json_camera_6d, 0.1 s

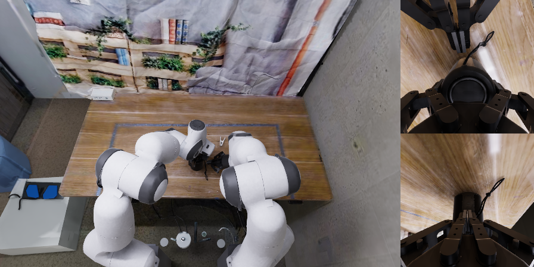R 54 160 1281, -73 13 67, -34 79 -52, 2. L -19 142 1297, -2 55 84, -46 74 -49, 76. Camera 1239, 1 -55 -84
{"right": {"position": [0.054, 0.160, 1.281], "rotation": [0.597, 0.605, 0.527, -0.338, 0.785, -0.519], "gripper": 0.002}, "left": {"position": [-0.019, 0.142, 1.297], "rotation": [0.886, 0.397, -0.240, -0.463, 0.737, -0.492], "gripper": 0.076}}

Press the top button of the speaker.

{"right": {"position": [0.058, 0.161, 1.281], "rotation": [0.597, 0.604, 0.528, -0.337, 0.786, -0.519], "gripper": 0.042}, "left": {"position": [-0.019, 0.142, 1.297], "rotation": [0.886, 0.397, -0.240, -0.463, 0.737, -0.492], "gripper": 0.085}}
